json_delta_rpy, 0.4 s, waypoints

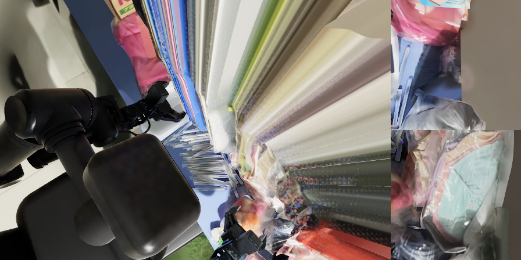R 251 -228 148, 80 12 -59, 16 -99 1, 107. L 269 238 154, 84 3 -55, 1 -100 -4, 107. Camera 160 -32 1087, 10 15 -98, 84 -54 0

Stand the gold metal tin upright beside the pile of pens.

{"left": {"position": {"x": 10.5, "y": 13.5, "z": 4.3}, "rotation": {"roll": -0.8, "pitch": -3.6, "yaw": 25.8}}}
